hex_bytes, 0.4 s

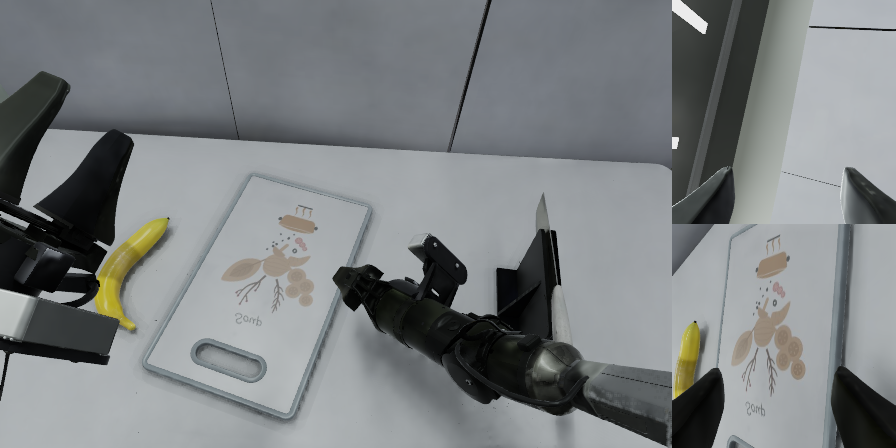R 28 604 324, -51 57 64, 66 74 -13, 55. L -156 233 238, 47 -34 81, 23 94 26, 56. Camera 710, 0 82 58, 100 0 0

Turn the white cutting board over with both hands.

done
